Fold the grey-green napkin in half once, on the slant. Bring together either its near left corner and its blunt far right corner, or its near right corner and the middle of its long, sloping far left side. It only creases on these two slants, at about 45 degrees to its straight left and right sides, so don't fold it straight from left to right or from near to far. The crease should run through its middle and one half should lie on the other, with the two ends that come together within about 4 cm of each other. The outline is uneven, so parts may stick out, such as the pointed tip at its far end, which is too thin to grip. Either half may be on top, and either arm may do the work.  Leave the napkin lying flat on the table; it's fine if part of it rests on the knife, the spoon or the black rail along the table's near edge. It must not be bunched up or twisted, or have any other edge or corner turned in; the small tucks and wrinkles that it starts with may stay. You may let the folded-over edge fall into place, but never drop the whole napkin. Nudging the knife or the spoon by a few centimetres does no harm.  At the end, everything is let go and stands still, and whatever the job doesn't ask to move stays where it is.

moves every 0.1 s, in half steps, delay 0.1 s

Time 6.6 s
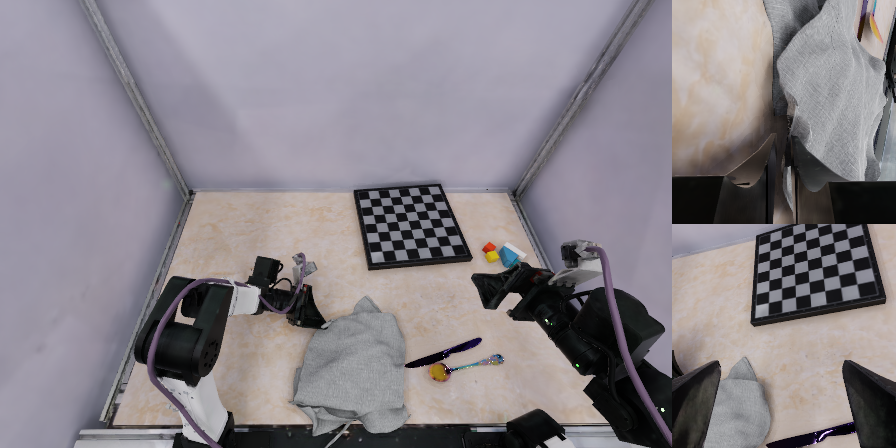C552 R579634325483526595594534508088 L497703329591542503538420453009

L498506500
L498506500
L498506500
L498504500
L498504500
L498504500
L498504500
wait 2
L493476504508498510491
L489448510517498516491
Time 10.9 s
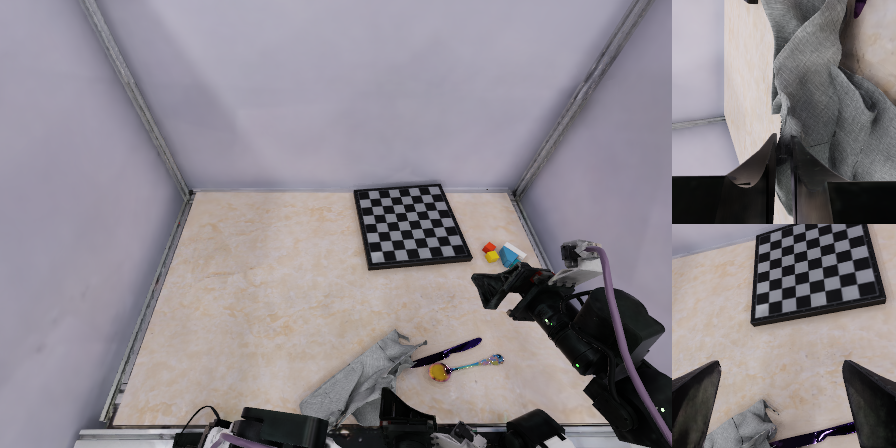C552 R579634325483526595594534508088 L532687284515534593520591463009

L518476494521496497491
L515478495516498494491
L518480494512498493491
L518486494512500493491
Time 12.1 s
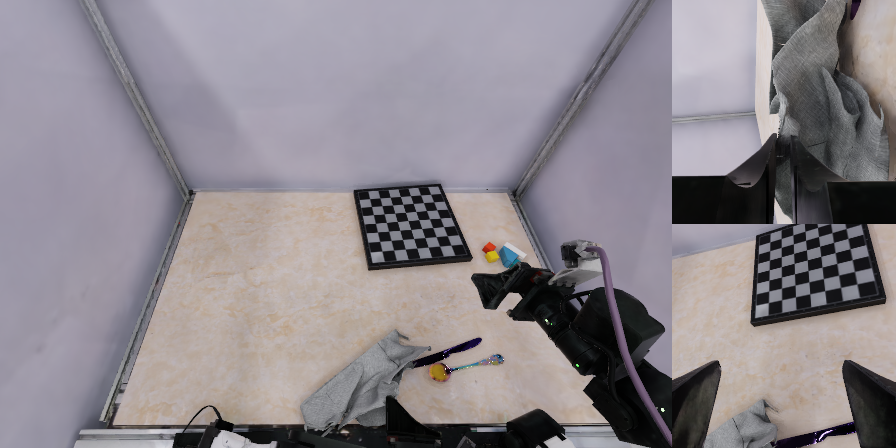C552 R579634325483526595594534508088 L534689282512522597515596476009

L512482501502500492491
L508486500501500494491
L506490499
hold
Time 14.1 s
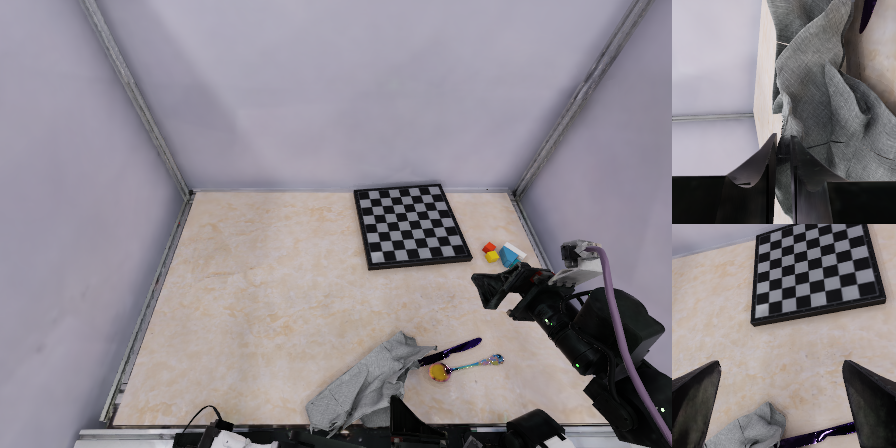C552 R579634325483526595594534508088 L536686282513521597518596477009

L515528479500500500519
L517532473500500502510
L518516469493498496518
L516500469485498492510
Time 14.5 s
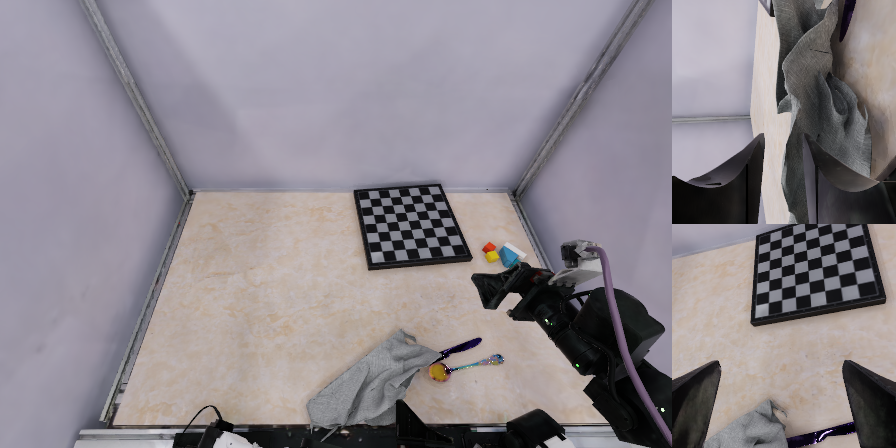C552 R579634325483526595594534508088 L540690278515520597519596477030

L510468474473496483517
L506444477462496477511
L502408482454496469522
L501378488450498461515
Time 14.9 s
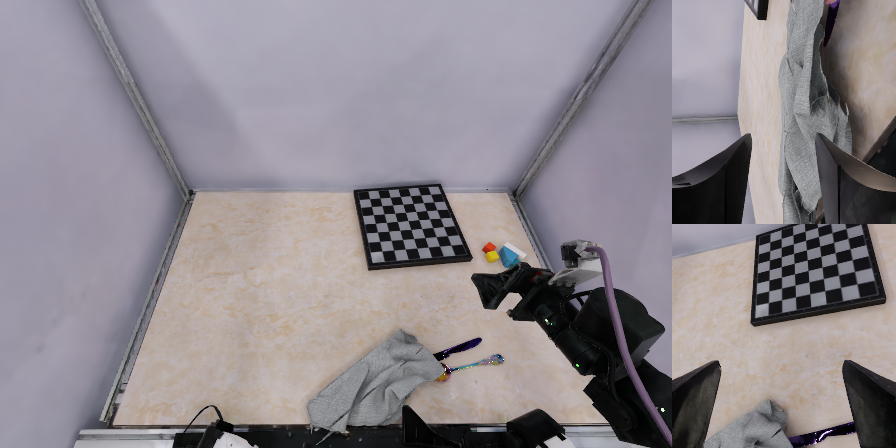C552 R579634325483526595594534508088 L543686275516529594527591468051

L495374495450498461524
L491388502449500465515
L491416504450502470523
L492432506447502471513
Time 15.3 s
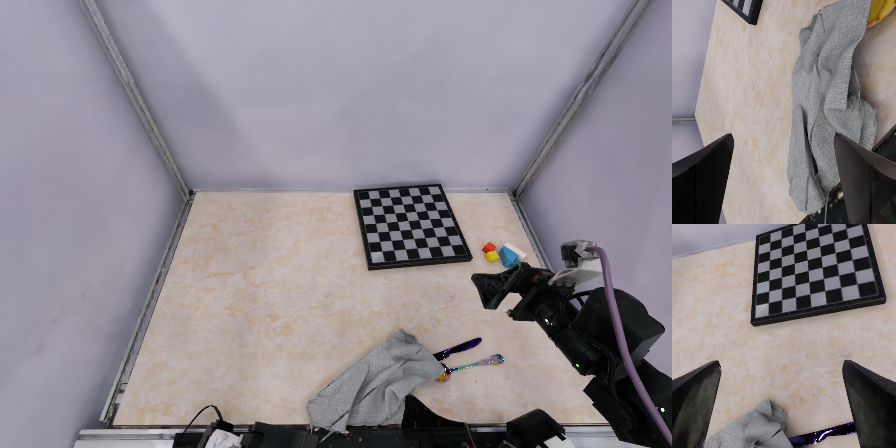C552 R579634325483526595594534508088 L542665274523544587543575450078

L497456503460502478509
L500480498473502485500
L506498493483504494500
L508506494486502497500
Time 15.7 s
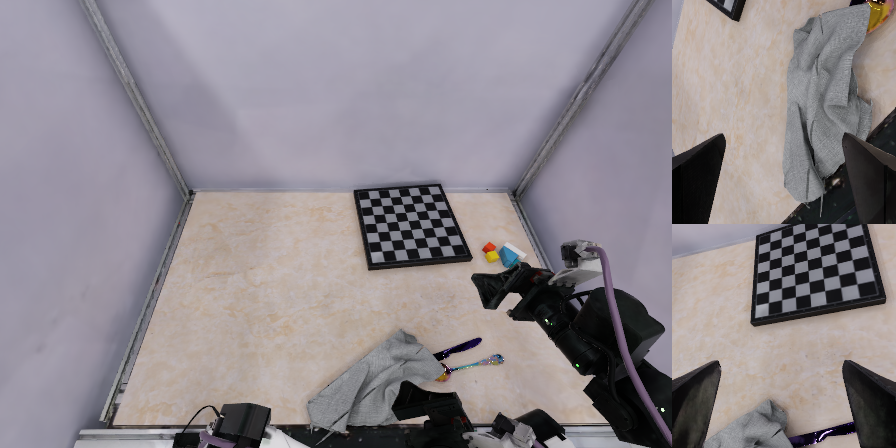C552 R579634325483526595594534508088 L540659275527553581549564441087

L507504496489502495500
L507502496489502495500
L505500497493502494500
L502496500495500497500
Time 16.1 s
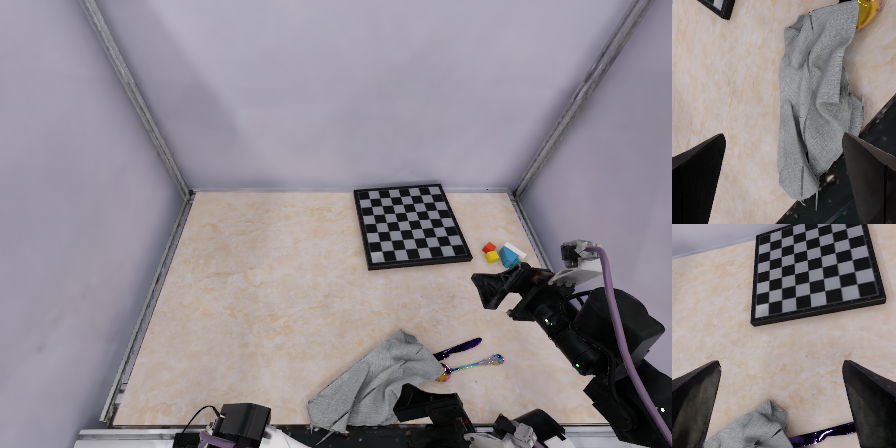C552 R579634325483526595594534508088 L541660274528556578549562438087

L500494502
L497494503
L497492503
L498492501
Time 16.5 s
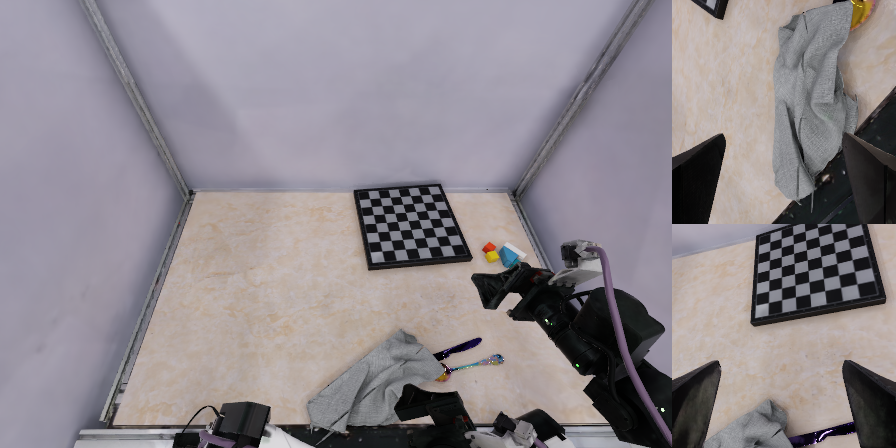C552 R579634325483526595594534508088 L542660274528557577549561438087

L498494500
hold
hold
hold
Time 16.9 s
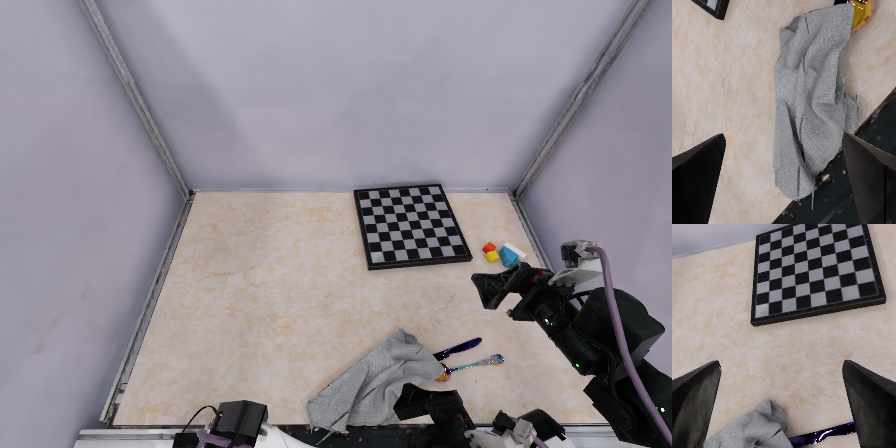C552 R579634325483526595594534508088 L541659274529557577550560438087

hold
hold
hold
hold
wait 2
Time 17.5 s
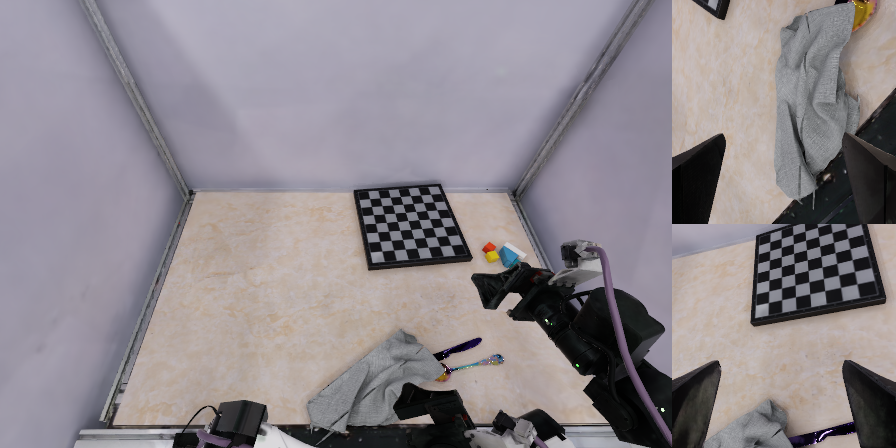C552 R579634325483526595594534508088 L541659275528557577549560438087

hold
hold
hold
hold
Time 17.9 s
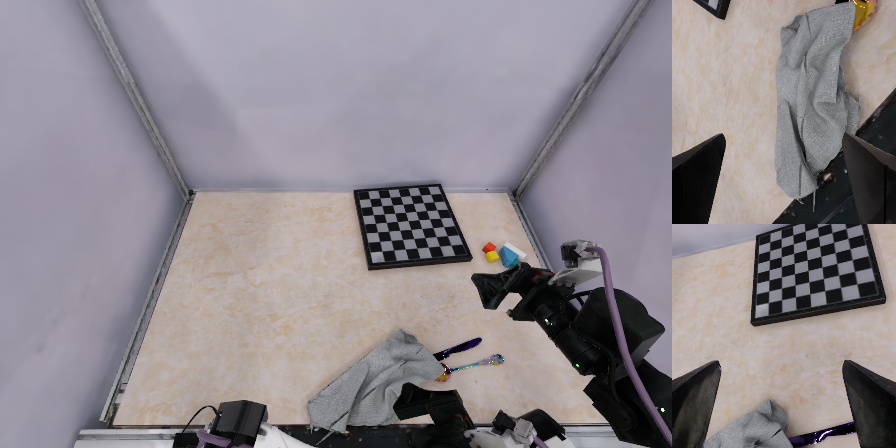C552 R579634325483526595594534508088 L541659275528557577549561438087

done
